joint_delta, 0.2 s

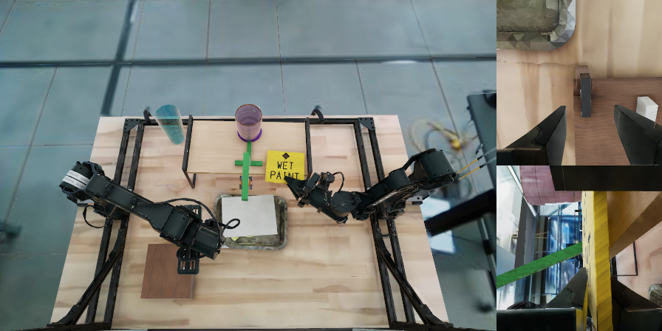R joints 14 90 13 75 49 91, 55 -121 164, 59 81 -1, 0 -1 -100, 5. L joints -25 103 86 -74 0 -25, -135 164 135, 2 -1 -100, -100 -1 -2, 35. Camera -300 -7 1038, 42 1 -91, 0 -100 -1

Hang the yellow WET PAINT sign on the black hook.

R504493501494497476495 L500500500500500500502
